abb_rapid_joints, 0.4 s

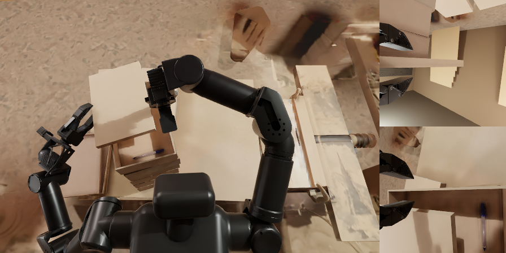R joints 57 -170 -87 -78 -7 -38 84, 446 90 555, 33 10 -94, -28 96 1, 46. L joints 16 35 42 -108 162 45 33, 448 384 487, 86 -51 2, 4 11 99, 56. Camera 1 -33 1341, 40 2 -91, 2 -100 -1
T_ROB_R: MoveAbsJ [56.8,-169.8,-86.7,-78.1,-6.6,-37.5,84.0], vmax, fine, tool0;
T_ROB_R: g_MoveTo 45.7;
T_ROB_L: MoveAbsJ [15.7,34.5,42.0,-107.8,161.9,44.8,33.4], vmax, fine, tool0;
T_ROB_L: g_MoveTo 55.6;

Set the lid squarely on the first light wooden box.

T_ROB_R: g_MoveTo 46.4;
T_ROB_L: MoveAbsJ [15.5,34.3,41.9,-108.0,161.7,44.7,33.2], vmax, fine, tool0;
T_ROB_L: g_MoveTo 52.8;
